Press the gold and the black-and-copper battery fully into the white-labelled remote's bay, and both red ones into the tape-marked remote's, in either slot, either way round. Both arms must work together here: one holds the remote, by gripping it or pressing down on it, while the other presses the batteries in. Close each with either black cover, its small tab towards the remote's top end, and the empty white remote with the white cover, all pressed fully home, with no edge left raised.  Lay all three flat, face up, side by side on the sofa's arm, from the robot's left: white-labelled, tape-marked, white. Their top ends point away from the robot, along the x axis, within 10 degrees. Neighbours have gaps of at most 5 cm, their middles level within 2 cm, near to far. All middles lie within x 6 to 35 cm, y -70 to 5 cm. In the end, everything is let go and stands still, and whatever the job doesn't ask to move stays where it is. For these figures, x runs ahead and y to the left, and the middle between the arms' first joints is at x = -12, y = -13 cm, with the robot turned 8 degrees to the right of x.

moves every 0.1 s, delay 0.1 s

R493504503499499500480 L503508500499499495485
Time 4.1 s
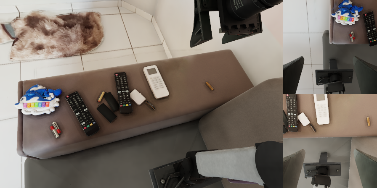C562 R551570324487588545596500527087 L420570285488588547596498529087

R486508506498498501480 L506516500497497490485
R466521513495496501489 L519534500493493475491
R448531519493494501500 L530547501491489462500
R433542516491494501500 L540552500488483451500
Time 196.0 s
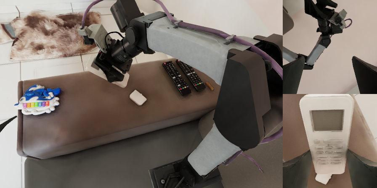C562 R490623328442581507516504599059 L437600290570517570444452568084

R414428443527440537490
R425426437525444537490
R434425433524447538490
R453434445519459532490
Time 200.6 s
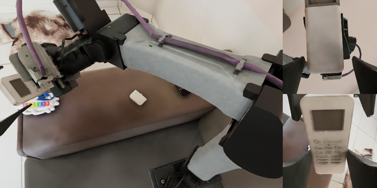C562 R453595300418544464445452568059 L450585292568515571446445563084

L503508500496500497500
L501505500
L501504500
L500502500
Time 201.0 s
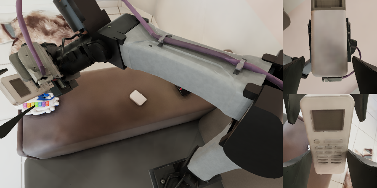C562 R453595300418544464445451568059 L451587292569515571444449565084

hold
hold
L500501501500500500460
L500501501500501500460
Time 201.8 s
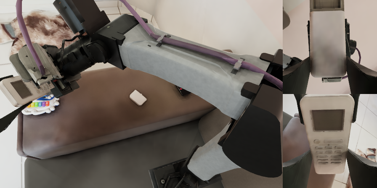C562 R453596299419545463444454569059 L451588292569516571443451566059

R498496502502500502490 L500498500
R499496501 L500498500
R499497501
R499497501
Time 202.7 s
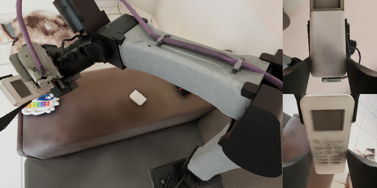C562 R453596299418544463444453568060 L451588292569516571444450566059

R504497504501500501520
R512500504
R524496508499501497500
R536492513499501496500
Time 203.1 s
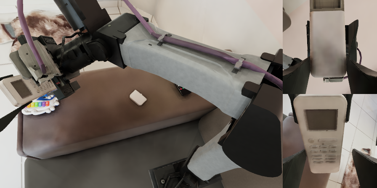C562 R453595302417544465445451568081 L451588292569516571444449566059

R543503517503503492500 L504505499504502506490
R543514520507504489500 L508511499507503513490
R547541520511506480500 L515525498515506528490
R553563522514508471500 L519538497521508539490
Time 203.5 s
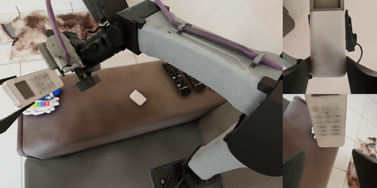C562 R466597309420553471445455570081 L453589292569518570450442565059

R566577519514508463500 L520549495526511549490
R576581516514508458500 L517554495529513554490
R586575513514505455500 L512556495531516558490
R593571509513503452500 L507557495532518559490
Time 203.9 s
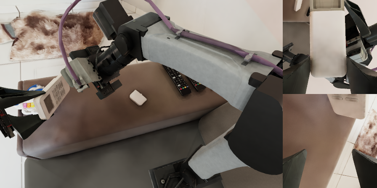C562 R483617315440579487437464569081 L460602290567532567491414550059

R595559505511500452500 L501556495532520559490
R596551501509497453500 L496555496531521559490
R578537498506496461500 L491552497530523559490
R562527494503496469500 L488549497529525559490
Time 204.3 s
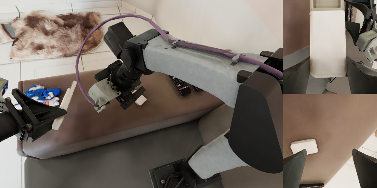C562 R506632319477597500428483567081 L464618288560546565549414515059

R541518492499497479500 L483544499528526559490
R530515489496498485500 L480540500528528559490
R522514488495499490500 L478536502525527556490
R519514486494500491500 L477534502522525552490
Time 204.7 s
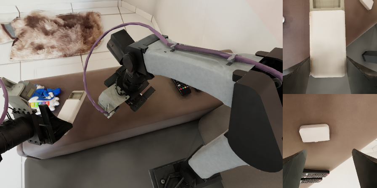C562 R514634321492599506424490565081 L462631287550557565585455474059

R518514485493500492500 L480532502516518540490
R518514484493500492500 L483531501510512528490
R514512488495500494500 L488529498503506517490
R508506493497500496500 L492527496499503510490
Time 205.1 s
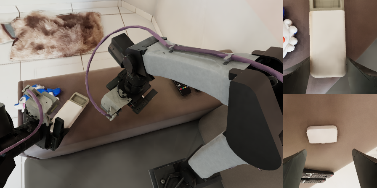C562 R517636318497600502424496565081 L458640288541561567587495452059

R504503497 L495519496497501507490
R502501499 L496513496495500505490
L497508497495499504490
L496507497495499504490
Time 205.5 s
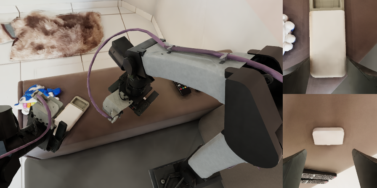C562 R519637317500600501424499565081 L457644288539564566586500449059

L496507497495499503490
L496507497496499503490
L497507497496498502490
L497507497496498502490
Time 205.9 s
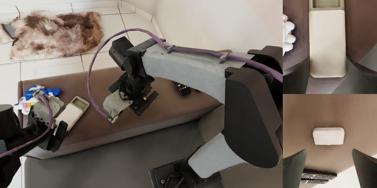C562 R519637317500600500424500565081 L457644288539565565586500449059

L497506497496498502490
L497506497497498501490
L497505498498498501490
L497506497497498501490
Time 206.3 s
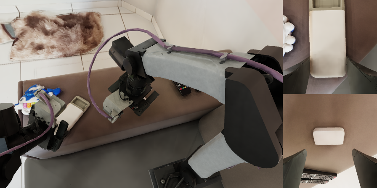C562 R519637317500600500424500565081 L457644288539566565586500448059

L497505496497498501490
R499503500500500501494 L497504497498498501490
R499506499500500501494 L497504497498498501490
R499514499 L497504497497498501490
R499522498 L497503497497498502490
R499524498 L497502497498498502490
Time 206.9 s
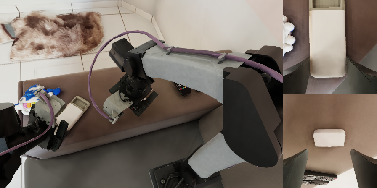C562 R519640317500600500424499565075 L457644288538566564586500448059

R500522497 L497502497
R499514498 L497502497
R499509499 L497502497
R498505500 L497502497
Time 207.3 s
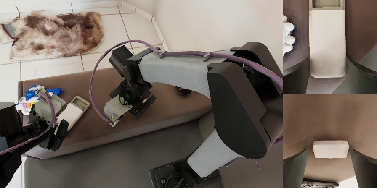C562 R520645316500600500424500565075 L457644288538567564586500449059

R498504500 L497502497
R498503499 L497502497
R498503500 L497502497
R498503500 L497502497
R498503500 L497502497
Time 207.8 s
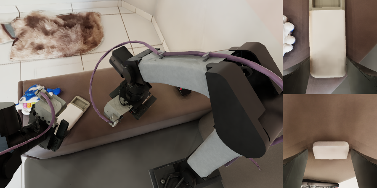C562 R520646316500600500424500565075 L457644288538567564586500449059

R499502499 L497502497
R499502499 L497502497
R499502499 L497502498
R499501499500499500460 L497502497
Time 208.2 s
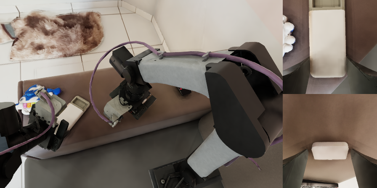C562 R520646317500600500424500565075 L457644288538567564586500449059

R499501499500499500460 L497502497
R498500499500499501460 L497502497
R499499499500500501460 L497502497
R499497499500500501460 L497502497
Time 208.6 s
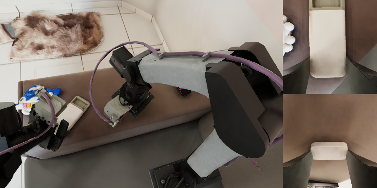C562 R520646317500600500424500565057 L457644288538567564586500449059

R498495499500499501460 L497502497
R498482499 L497502497
R497469500 L497502498
R493461502502506502490 L497502497
R486457508505512505490 L497502497
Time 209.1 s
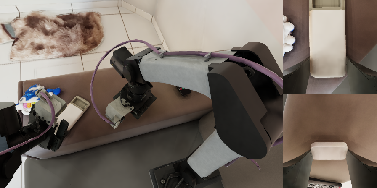C562 R522644314504600496424505565057 L457644288538567564586500449059

R482465508506529505490 L497502497
R480474503505543504490 L497502497
R476481498504556503490 L497502497
R475488493501564502490 L497502497
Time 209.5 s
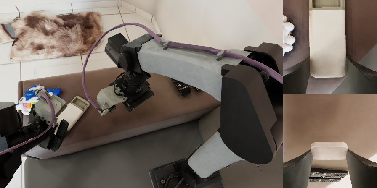C562 R518635316501600500443501582057 L457644288538567564586500449059

R473492488500569501490 L497502497
R469492487501571501490 L497502497
R464491486502572502490 L497502497
R461492486502572502490 L497502497
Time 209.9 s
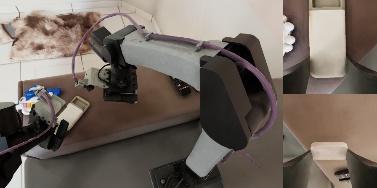C562 R510634314501600499503501600057 L457644288538567564586500449059

R458492486501573501490 L497502497
R455493487501573501490 L497502497
R451495489502573501490 L497502497
R449495490502573502490 L497502497
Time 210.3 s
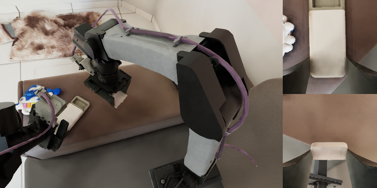C562 R499633310501600499566500575057 L457644288538567564586500449059

R447495492502573502490 L497502497
R446495494501573502490 L497502498
R445497498501572502490 L497502497
R446498500501571502490 L497502497
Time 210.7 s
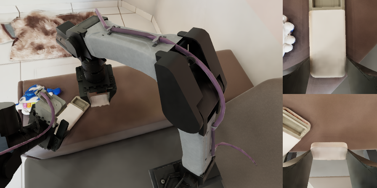C562 R484634308501600500599499516057 L457644288538567564586500449059

R454502501501561501490 L497502497
R462504501501550501490 L497502497
R475504501501534501490 L497502498
R484503502501521502490 L497502497
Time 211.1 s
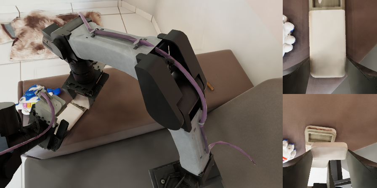C562 R472637308502600500592498461058 L457644288538567564586500449059

R488499502501511502490 L497502497
R491498501501506502490 L497502497
R492498500501503501490 L497502497
R493498500 L497502497
